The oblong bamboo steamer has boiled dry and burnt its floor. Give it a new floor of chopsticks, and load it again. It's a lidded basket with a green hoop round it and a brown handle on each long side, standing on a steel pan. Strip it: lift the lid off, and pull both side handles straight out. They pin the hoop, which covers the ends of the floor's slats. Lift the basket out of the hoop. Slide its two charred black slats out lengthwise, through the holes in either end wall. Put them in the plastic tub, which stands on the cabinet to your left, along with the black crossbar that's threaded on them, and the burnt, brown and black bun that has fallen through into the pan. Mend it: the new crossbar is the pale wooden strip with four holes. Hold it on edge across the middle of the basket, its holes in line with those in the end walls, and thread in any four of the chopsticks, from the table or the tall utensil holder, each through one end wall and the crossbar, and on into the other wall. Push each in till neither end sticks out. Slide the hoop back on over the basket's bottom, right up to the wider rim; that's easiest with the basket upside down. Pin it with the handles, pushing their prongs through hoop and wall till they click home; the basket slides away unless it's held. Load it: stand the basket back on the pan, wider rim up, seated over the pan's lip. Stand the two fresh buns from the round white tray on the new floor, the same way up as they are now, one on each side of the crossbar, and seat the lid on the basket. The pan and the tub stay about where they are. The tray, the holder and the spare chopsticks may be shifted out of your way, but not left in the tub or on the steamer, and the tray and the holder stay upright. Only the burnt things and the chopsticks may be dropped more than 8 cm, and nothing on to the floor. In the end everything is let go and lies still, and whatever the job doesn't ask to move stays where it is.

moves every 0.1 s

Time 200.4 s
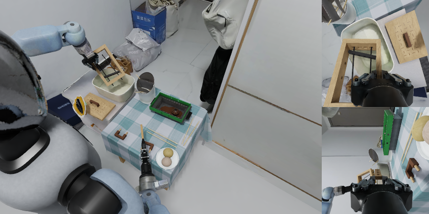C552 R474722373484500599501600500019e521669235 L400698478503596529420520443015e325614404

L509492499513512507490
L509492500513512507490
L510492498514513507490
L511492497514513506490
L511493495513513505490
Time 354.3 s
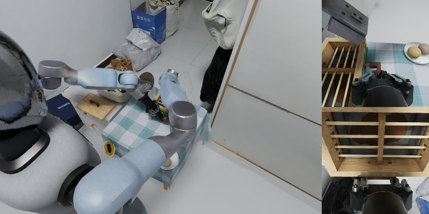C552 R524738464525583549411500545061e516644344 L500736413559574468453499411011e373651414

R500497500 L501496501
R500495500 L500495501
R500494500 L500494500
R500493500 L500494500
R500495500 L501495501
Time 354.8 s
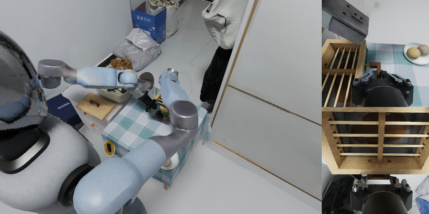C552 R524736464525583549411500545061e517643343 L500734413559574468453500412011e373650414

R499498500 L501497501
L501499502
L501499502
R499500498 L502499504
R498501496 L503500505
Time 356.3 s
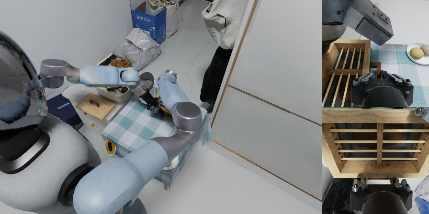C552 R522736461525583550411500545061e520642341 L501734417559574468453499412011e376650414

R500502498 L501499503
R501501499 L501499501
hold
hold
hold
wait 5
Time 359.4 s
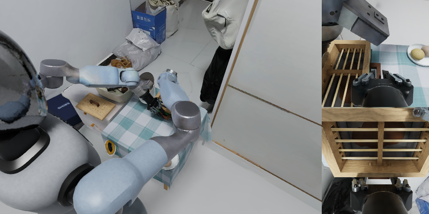C552 R522735461525584548411501545067e519641342 L502734416559574469454499411021e375650414

R501471501 L499474500
R502465498500503503500 L493468506501499501500
R500469492499507505500 L485472509501498502500
R498482485498511508500 L476482511501497503500
R495492481498513511500 L473488511500497504500
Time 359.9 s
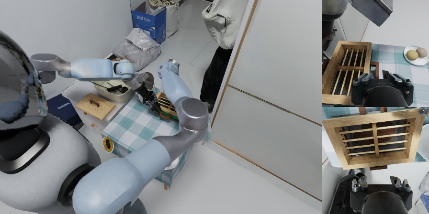C552 R522723458523587544416495554067e523636340 L495723419558576471457498410021e368644416

R498498478497515512500 L472490511500496504500
R498500477497515512500 L472490512501496504500
R496499479498515512500 L471491512501496504500
R497500478497515512500 L471491512500496504500
R497499478497514512500 L471491512500497505500
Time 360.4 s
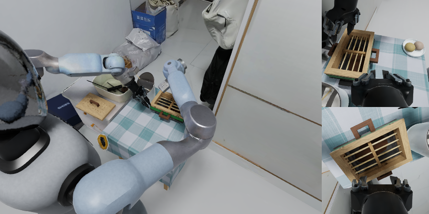C552 R520722447514593534437482575067e528638334 L480720425554581475465495407021e357639416

R497499478497515512500 L471491512501497505500
R498499477497515512500 L472491513501496504500
R496499478497514512500 L470492512500496504500
R498499478497515512500 L470492512500496505500
R497500478497515511500 L471492514501496505500e484481498
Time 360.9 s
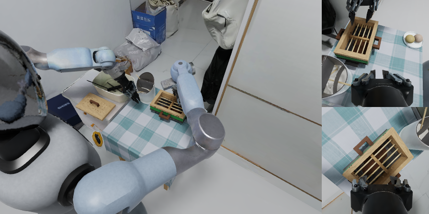C552 R518720437501596527465475590067e532641327 L465716431548585479472492404021e347634414

R497500477497515511500 L472493514501496504500e486481498
R496500477497515512500 L471494516501496505500
R497499477498515512500 L471495516500496505500
R497500476498515511500 L471495516501496505500
R496501475498515511500e513501475 L470497518501495505500
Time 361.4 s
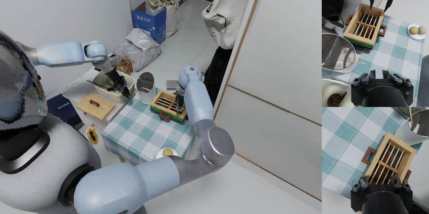C552 R516720424487596524501476597067e538645316 L449713439541590483481490402021e340626412

R495501476498515511500e512500474 L472497517500495504500
R498502476499516510500 L472497518500495505500e492484497
R495502476499516510500 L471498520501495505500e493483497
R494503474499516509500 L471498521501496505500
R494502476500516509500 L470500521500495505500
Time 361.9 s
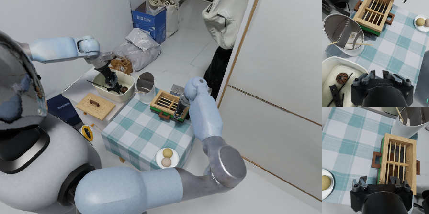C552 R515720412477593528535481592067e543648301 L435713447534593486489489401021e335621411

R494503475500516509500 L471500522501495505500
R494504475500517509500 L472501522501495505500
R493504474501517508500 L473501522500495505500
R493505473501517507500 L472502523500495505500e500489500
R493506473501517506500 L472502524501495505500e500488500
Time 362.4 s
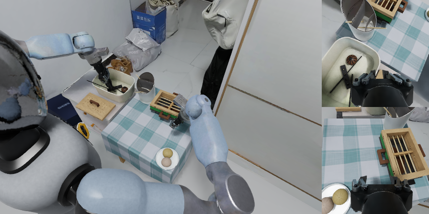C552 R513722400475589538565487575067e545651282 L421714457527596489498489401021e334618410

R492506473501517506500 L473502523501495505500
R492507472501517505500 L474502522501495504500
R499508470501518503500e511453472 L474503523501496505500
R495510469501518503500 L473503523500496505500
R492509472501517503500 L474503523500495505500
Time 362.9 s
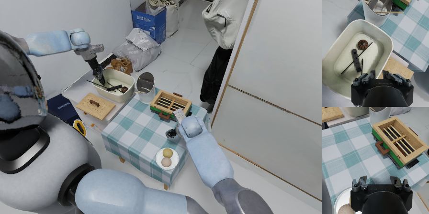C552 R511726388482586549588491547067e548638266 L408716467519598491507489401021e335616411

R489510471501517503500e496495474 L473503523501495505500
R490509472501518503500 L474503522501495505500e507492503
R489510471501518503500 L474502522501495504500e509492503
R490509473501517503500 L473501523501496505500
R492505482501509502500 L482500515500497503500
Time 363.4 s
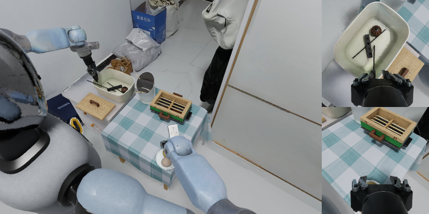C552 R509730375495584554598495517067e546637255 L396718476513599492514490402021e338614412

R493504485501509502500 L494499507
R497505485501512502500 L499500502
R493506483501511502500e499496494
R496504489501506501500e500494498 Le504491501
R496503491500504501500 Le505490501
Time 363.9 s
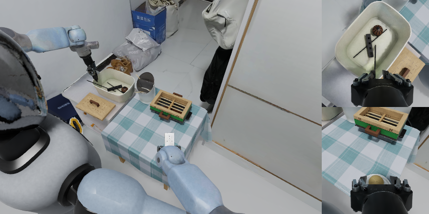C552 R507732369502583556600497500067e545636252 L395718477512599492516490402021e340613412

R500501492501506501500 L497498503
R497503491500506501500 L499498503
R497504491500505501500 L500498503
R496502493501504501500 L499498502
R497503492500504501500 L499498502e504491500
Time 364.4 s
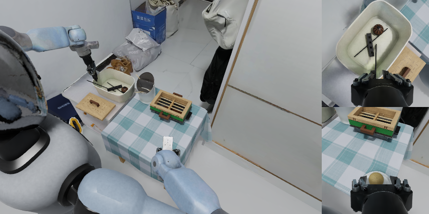C552 R506733365507582557600498491067e545636251 L395718477512599492516490402021e340611412

R498503492500504501500 L499498501e505489501
R498503494500503501500 L498498503
R498502495 L499499502
R500501498
L499499502
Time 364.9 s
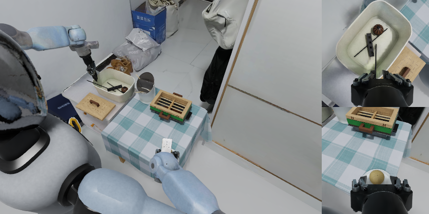C552 R506734364508582557599499488067e544636251 L395718477512599492516490402021e342609413

L499499502
L499499502
L500499501
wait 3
R498511504 L500510501500502504500
R496519507500499500500 L499520502499504507500
R496518506 L498520500499503506500
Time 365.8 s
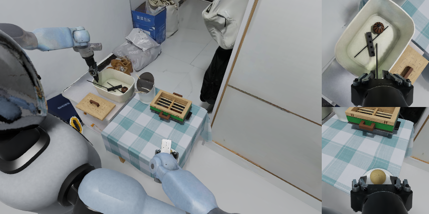C552 R505738365507582556599499488067e545639253 L395722478506599492513491401021e347610415

R500513505 L495518500499501504500
R500511505 L496516501499501503500
R500510504 L498515499499501503500e514501504
R500507503 L497511499e511498503
R500506503 L496507501
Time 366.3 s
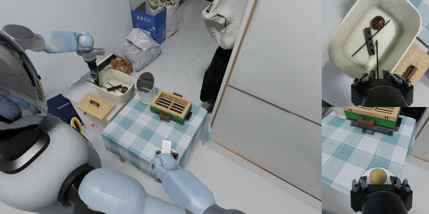C552 R505743366508582556599499488067e545642256 L395728478502599490512490401021e352612416

R499505504 L498505502
R499506504 L500507500
R500505504 L499509499
R500506503 L500508499
R499505503 L500507499e507498501
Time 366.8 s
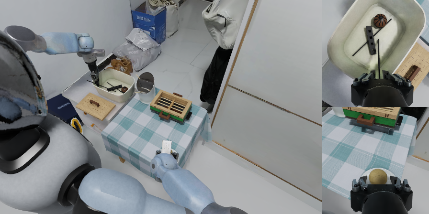C552 R505746368508582556599499488067e545644258 L394731478502600491512490401021e353613417

R499503502 L500504499e506496501
L497501501
L498501501
R498499501
R498499501
